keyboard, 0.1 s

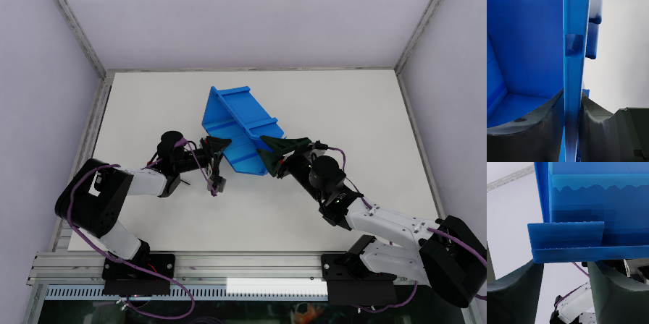R 38 703 438, -59 4 81, -25 94 -23, 43. L -63 814 513, 92 18 33, -16 98 -11, 8. Camera 942, -2 88 48, 100 2 0

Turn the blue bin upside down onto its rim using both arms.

R> x1 L> a1 f1 x8
